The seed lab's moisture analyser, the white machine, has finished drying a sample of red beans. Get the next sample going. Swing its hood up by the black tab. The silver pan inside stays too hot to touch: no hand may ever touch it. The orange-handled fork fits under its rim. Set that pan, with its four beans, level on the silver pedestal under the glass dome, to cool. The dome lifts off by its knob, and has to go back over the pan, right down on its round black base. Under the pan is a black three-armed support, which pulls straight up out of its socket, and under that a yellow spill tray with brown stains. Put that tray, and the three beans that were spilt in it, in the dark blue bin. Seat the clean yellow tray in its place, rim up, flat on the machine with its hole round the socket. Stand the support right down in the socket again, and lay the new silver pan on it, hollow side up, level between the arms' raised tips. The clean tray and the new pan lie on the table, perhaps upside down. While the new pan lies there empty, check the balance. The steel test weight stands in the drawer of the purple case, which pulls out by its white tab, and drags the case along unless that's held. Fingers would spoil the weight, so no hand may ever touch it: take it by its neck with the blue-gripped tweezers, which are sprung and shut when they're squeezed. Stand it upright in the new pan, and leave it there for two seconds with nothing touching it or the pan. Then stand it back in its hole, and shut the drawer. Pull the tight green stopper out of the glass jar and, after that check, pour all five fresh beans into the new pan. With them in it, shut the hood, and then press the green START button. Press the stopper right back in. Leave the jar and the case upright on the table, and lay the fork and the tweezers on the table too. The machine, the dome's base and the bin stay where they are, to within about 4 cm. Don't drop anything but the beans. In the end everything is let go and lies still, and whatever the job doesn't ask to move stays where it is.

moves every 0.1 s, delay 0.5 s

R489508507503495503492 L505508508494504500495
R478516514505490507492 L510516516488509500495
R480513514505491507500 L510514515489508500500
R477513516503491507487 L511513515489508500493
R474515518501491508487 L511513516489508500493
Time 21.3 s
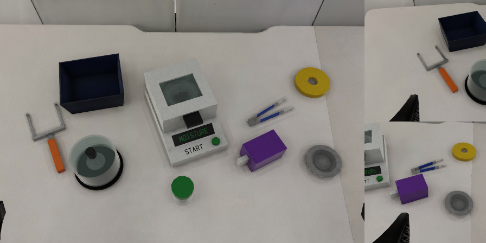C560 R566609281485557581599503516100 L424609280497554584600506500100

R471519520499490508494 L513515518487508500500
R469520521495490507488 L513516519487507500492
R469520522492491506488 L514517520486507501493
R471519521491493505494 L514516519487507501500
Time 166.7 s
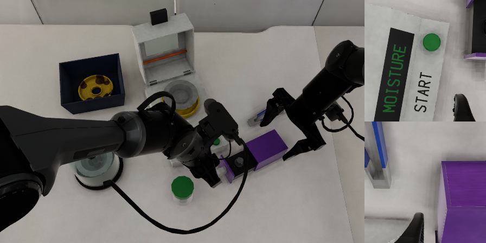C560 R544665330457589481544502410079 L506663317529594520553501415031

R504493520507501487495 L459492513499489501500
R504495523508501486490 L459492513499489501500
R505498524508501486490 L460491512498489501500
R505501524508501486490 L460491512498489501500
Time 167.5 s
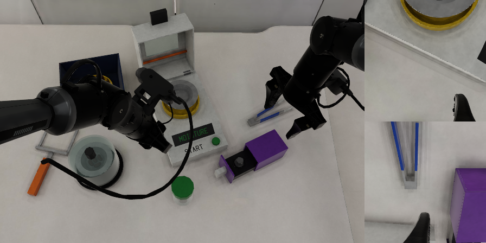C560 R546657338480597491545501411069 L479655330523593528574502433031

R503503516506500491500 L475495507498493501500
R503506513505500492500 L480494507499495500500
R502508512504500493500 L482493507500495500500
R501509512504501493500 L483493507500496500500
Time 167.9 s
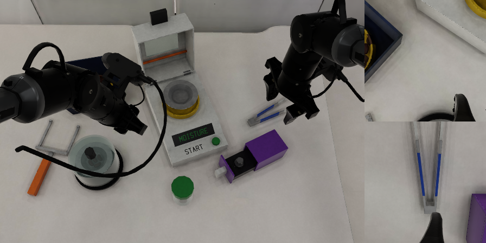C560 R547658346496600499546501411054 L466652336518594530583502445031

R501508511504501494500 L485494507500496500500
R501506509504500495500 L488495506499497500500
R501503507503500496500 L493496503
R501504505 L494497502
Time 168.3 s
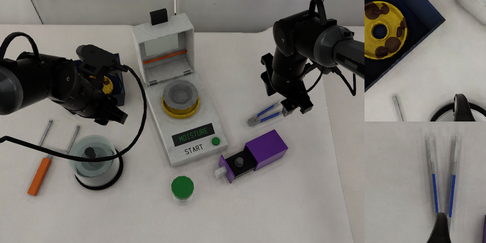C560 R548661351509599505546501411049 L455650339515594531589502454031

R501506504 L494498502499499500500
R501508503 L493497503500498500500
R501509503 L493497504
R501509502 L493496504500498500500
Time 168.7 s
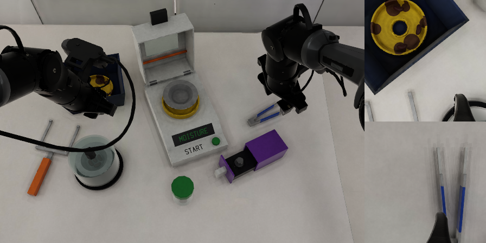C560 R549663353515598509546501411049 L451648341513594532591502458031

R502506501 L496497503
R502504501 L498498501
R502503500
R502502500
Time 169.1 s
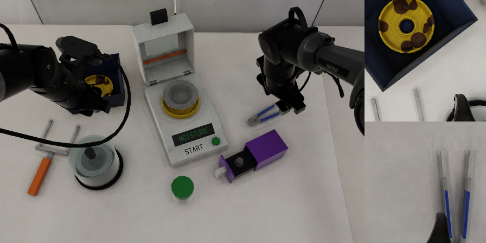C560 R549665354516598510546501411049 L449648342512594532592501460031

R502502500
R502502500
R502502500
R502501500
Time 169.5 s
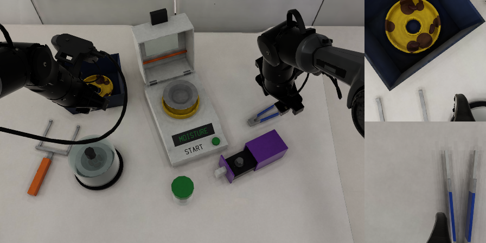C560 R549666355516598510546502411049 L448648343512594532592502461031

hold
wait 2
R502510500
R503521502500499499500
R503526502
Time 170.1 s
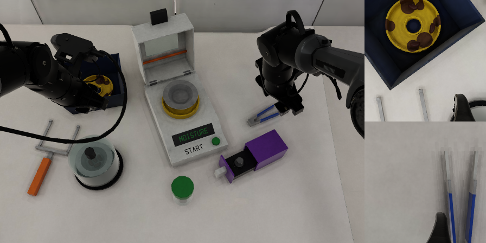C560 R549666355516598510546501411049 L447647343512594532592501461031

R504526502
R504522502
R503519503
R502512502500500500490
R502505501500500500490
R501501501500500500495
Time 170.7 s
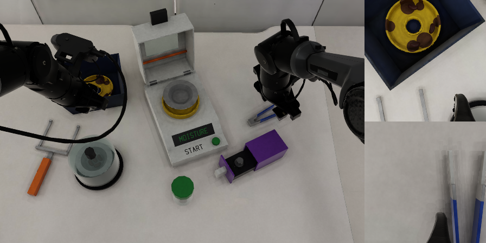C560 R549674355517598510547501412049 L447647343512594532592501461031

hold
hold
hold
hold
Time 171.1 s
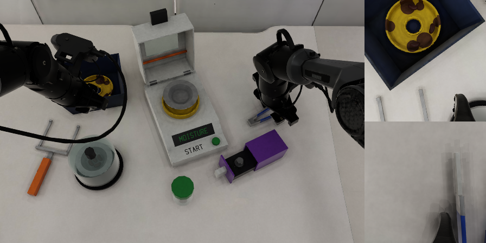C560 R550679355517598510547501412042 L447647343512594532592501461031

hold
hold
hold
R501500500500500500482
R501500500500500500482
R500500500500500500491
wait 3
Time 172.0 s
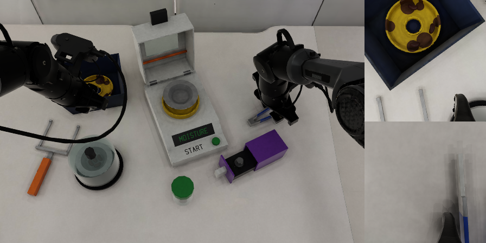C560 R550679356517598510547501412031 L447647343512594532592501461031

R500486499
R500473499
R499460493500492500500
R496450489500486500500
R495448484500480500500
R494449480500477500500
R491455475499476500500
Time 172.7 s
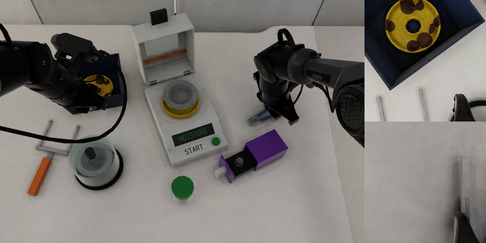C560 R551677355517598510547501412023 L447647343512594532592501461031

R489460472499475500500
R487468466499475500500
R485473463499475500500
R484479460500476500500
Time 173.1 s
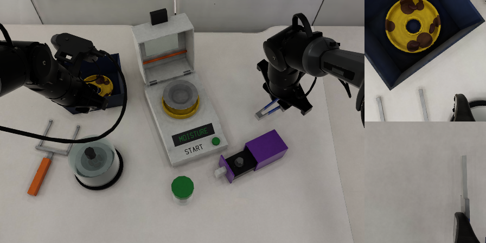C560 R551662353515598514562502422023 L447647343512594532592501461031

R483483459501476501500
R487488472501483501500
R485491473501483502500
R484492468501481502500
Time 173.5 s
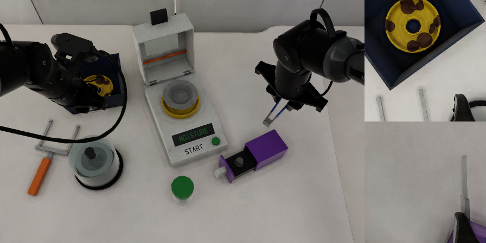C560 R548652344512598516579501438023 L447647343512594532592501461031

R485493473502484502500
R485495471502483502500
R483498467502480502500
R482503463502477502500
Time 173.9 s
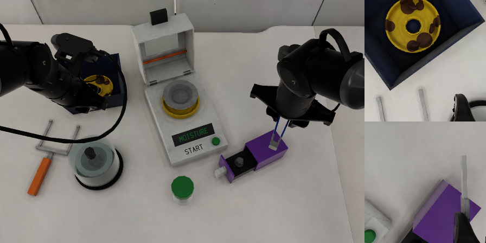C560 R544647331509598517591499460023 L447647343512594532592501461031

R482507464502475502500
R484514469502475502500
R485520474502475502500
R486527480502476502500
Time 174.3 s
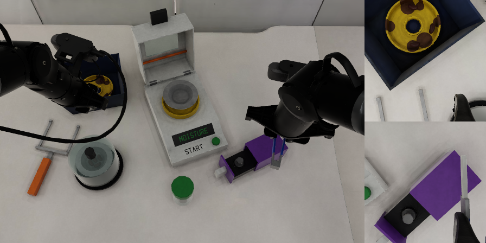C560 R540647320505598518598499478023 L447647343512594532592501461031

R487531485502476502500
R490526491502482501500
R491524493502485501500
R492522494501487501500
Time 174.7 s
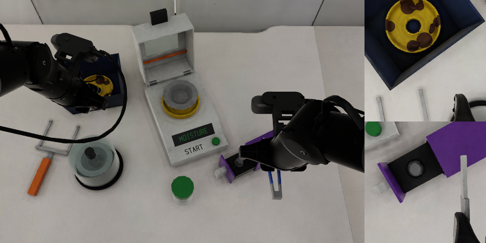C560 R536652308499598518600500504023 L447647343512594532592501461031

R492521495501488501500
R493515496501491501500
R494512498501494501500
R495510500501496501500
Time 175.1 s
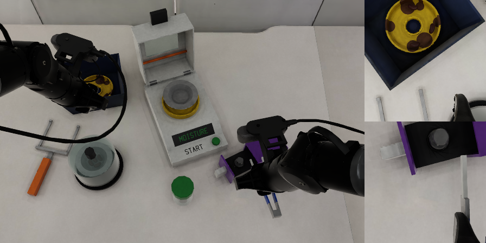C560 R534661305495598518597500523023 L447647343512594532592501461031

R496510500
R496509500
R497507500
R496504502
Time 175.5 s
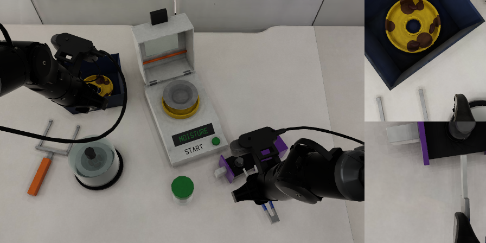C560 R533667303494598517594500534023 L447647343512594532592501461031

R496503504
R495502506
R494500506
R495499505
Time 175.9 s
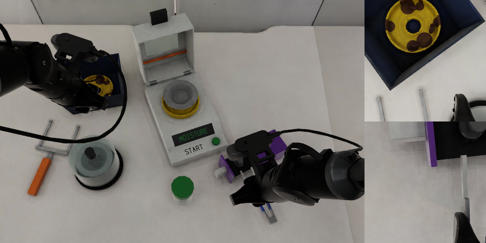C560 R532671304493598518593500536023 L447647343512594532592501461031

R496498504
R496498503
R496498503
R496498503
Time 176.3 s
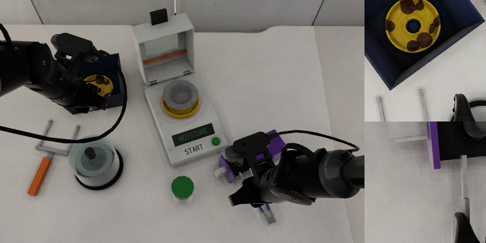C560 R532672304494598517593500536023 L447647343512594532592501461031

R496498503
R498499502
R499499501
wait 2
R498500504499501501500
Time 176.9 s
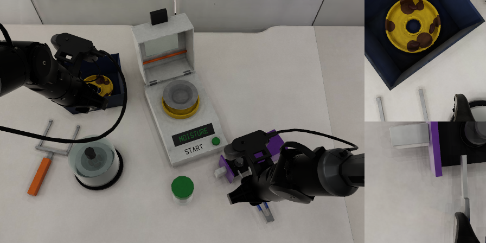C560 R531672305493598518593500536023 L447647343512594532592501461031

R497501508499502502500
R497501507499502502500
R498501506
R497501506
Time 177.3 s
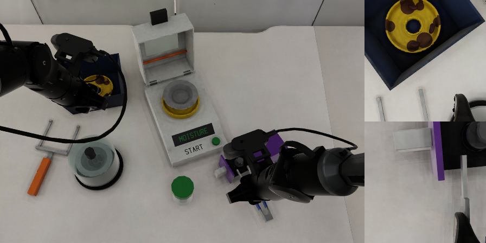C560 R531672305492598518593500537023 L447647343512594532592501461031

R497501507
R498501507
R499501506
R500501505
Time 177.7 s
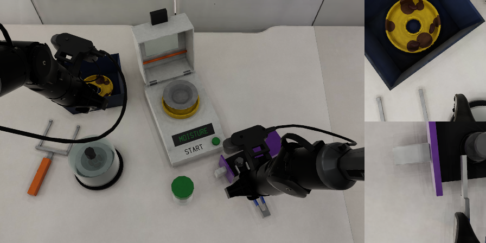C560 R530672307491598517594503535023 L447647343512594532592501461031

R501502502
R502502500
R503502498
R504502497
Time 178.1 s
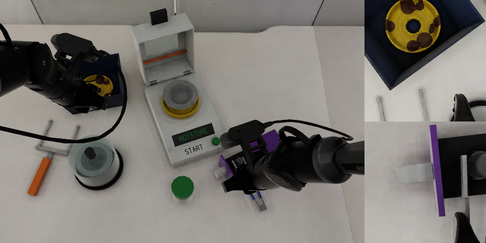C560 R528672311489598518593504536023 L447647343512594532592501461031

R504502497
R504502497
R503501497498500498487
R502501498499500499487
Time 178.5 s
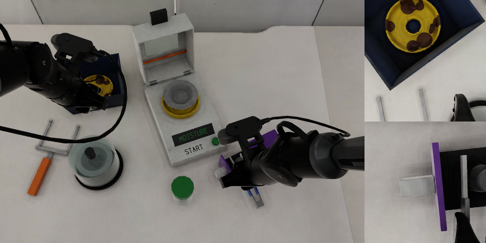C560 R527672312489598518593504536023 L447647343512594532592501461031

R501500499499500500494
hold
hold
hold
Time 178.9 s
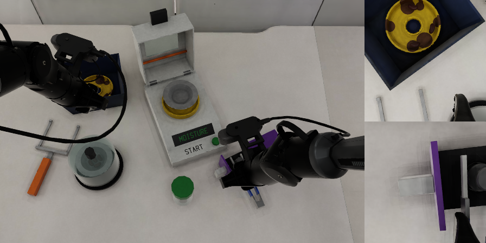C560 R528672311490598518593503536017 L447647343512594532592501461031

R500500500500500500505
hold
hold
hold
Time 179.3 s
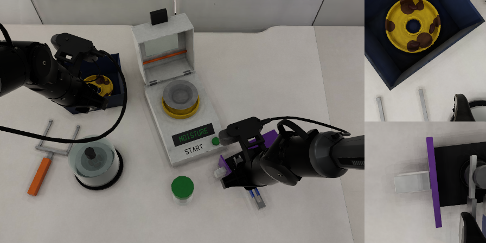C560 R528672311490598517593503536014 L447647343512594532592501461031

R500494501
R499487501
R499476501
R498467502
R497462504
R495460505502499501500
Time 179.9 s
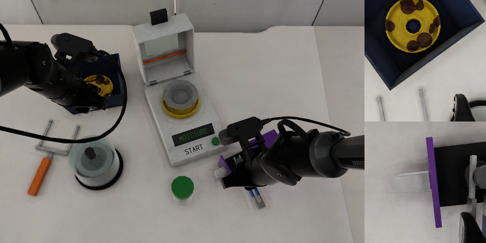C560 R528672311490598517593503536014 L447647343512594532592501461031

R490463512502497501500
R484467517502495501500
R478472524502493501500
R474476529501493501500
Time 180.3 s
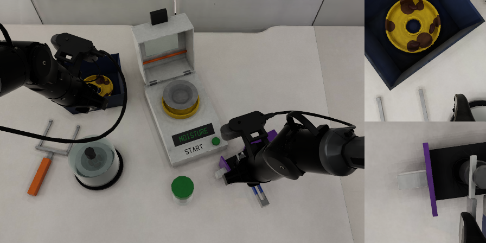C560 R529666311491598515594503535014 L447647343512594532592501461031

R472481530501492501500
R472485531500492500500
R473486532500492500500
R473487533501493500500
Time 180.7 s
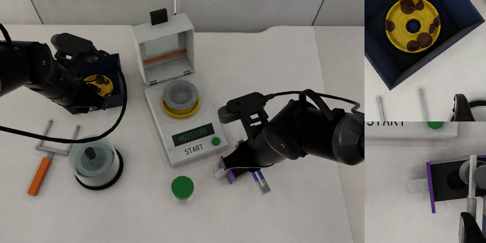C560 R526654316491598516592502538014 L447647343512594532592501461031

R481490522501495500500
R480491523501495500500
R477490527501494500500
R475489531501494501500
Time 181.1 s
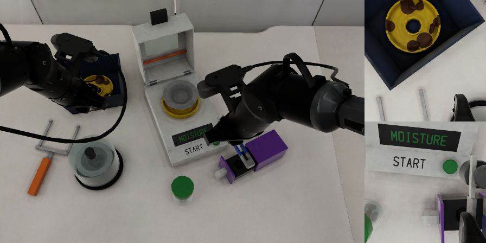C560 R518649326489598515589503545014 L447647343512594532592501461031

R476492529501494501500
R479496525501495501500
R484498520501496500500
R488502515501497500500
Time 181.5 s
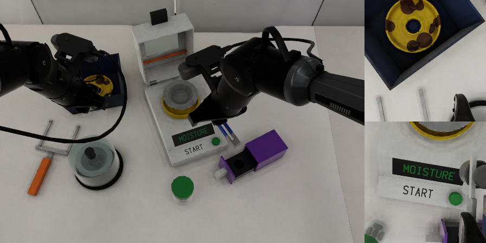C560 R509647336489598514586502551014 L447647343512594532592501461031

R491505511
R493506509
R495503507
R496502506
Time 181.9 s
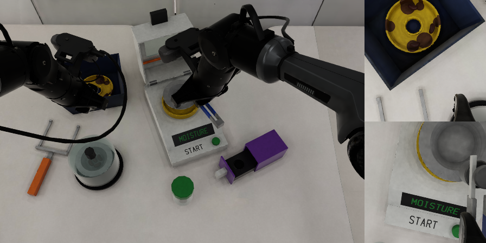C560 R502647344488598513582503557014 L447647343512594532592501461031

R497502505
R496503506502499502500
R496504505502499502500
R497505505502500502500
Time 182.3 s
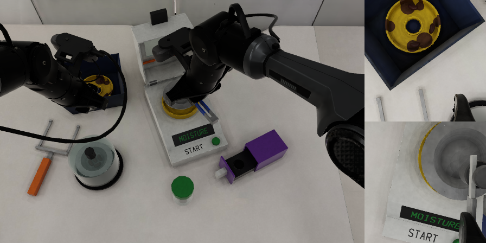C560 R500650346489599512581502558014 L447647343512594532592501461031

R497502505503500502500
R497500505503500502500
R497498504503500502500
R497497504502500502500
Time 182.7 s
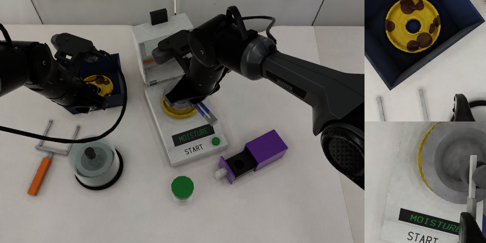C560 R500652346489599511581502559014 L447647343512594532592501461031

R497497504502500502500
R497497504502500502500
R497497504
R498497503
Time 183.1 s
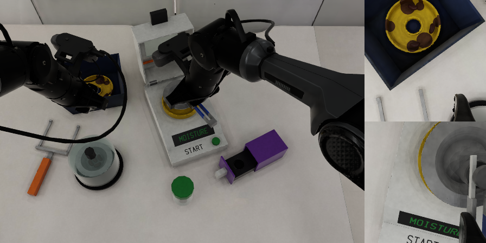C560 R500653346489599511581503559014 L447647343512594532592501461031

R499497502
R499498501
R499498501
R499498501
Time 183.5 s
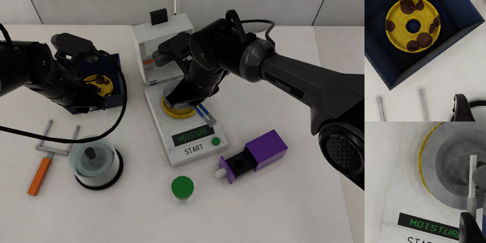C560 R500653347488598512581503559014 L447647343512594532592501461031

R500498501
R500498501
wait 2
R499502501
R498506501
R497509501500501499500
R497512501
R498511501
R499508500
R500505500
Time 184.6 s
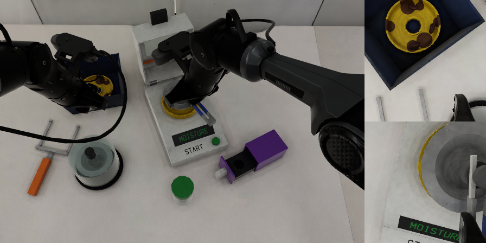C560 R500653347487598513581503559014 L447647343512594532592501461031

R500504499
R500504499
R500504499
R500504499500500499514
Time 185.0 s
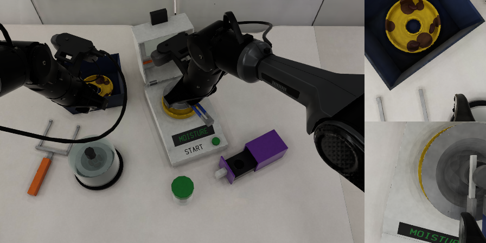C560 R499655348487598513581503558014 L447647343512594532592501461031

R500503499500500499508
R500502499
R500502498
R500502498
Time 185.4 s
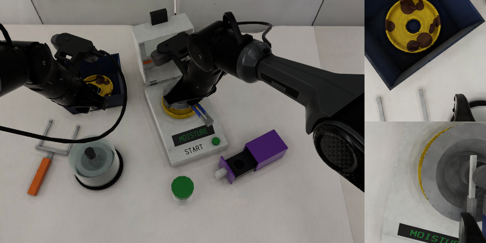C560 R499655348487598513582503558014 L447647343512594532592501461031

R500502499
R501502499
hold
hold
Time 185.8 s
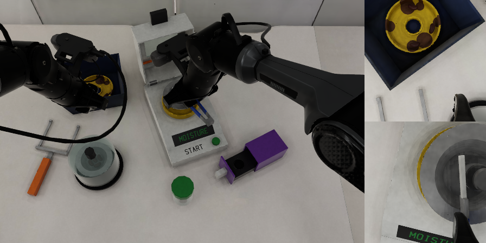C560 R499656348487598514582503558024 L447647343512594532592501461031

R503500496
R506499493
R507498491
R504496494
R504496495
R504496495
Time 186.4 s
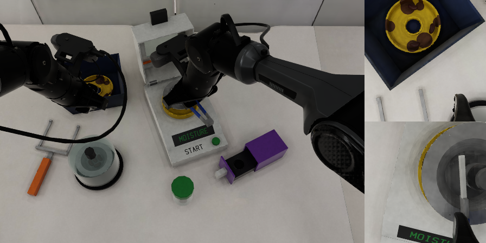C560 R499656348488598513582502558023 L447647343512594532592501461031

R505496494
R505496494
R503496496
R501496499
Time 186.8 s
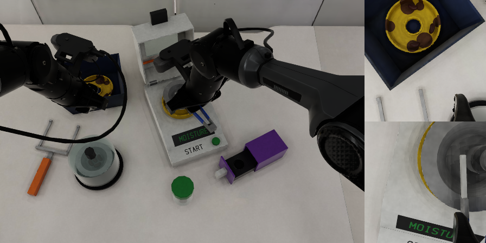C560 R501657345488599512582502558023 L447647343512594532592501461031

R500495500
R500495500
R500495500
R500495501
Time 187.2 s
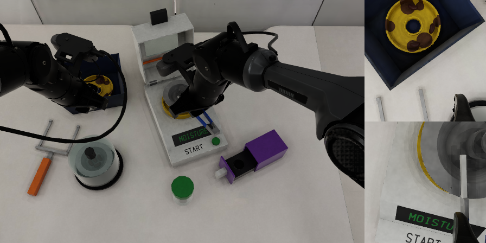C560 R502657343489599512582502558023 L447647343512594532592501461031

R499496501
R500497500
R500499500
hold
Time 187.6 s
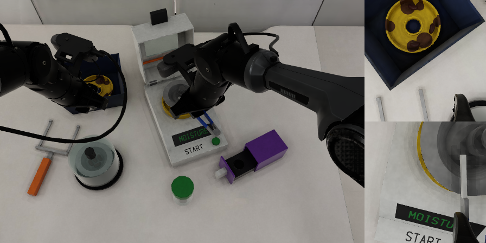C560 R502657343488599512582502558023 L447647343512594532592501461031

hold
hold
hold
hold
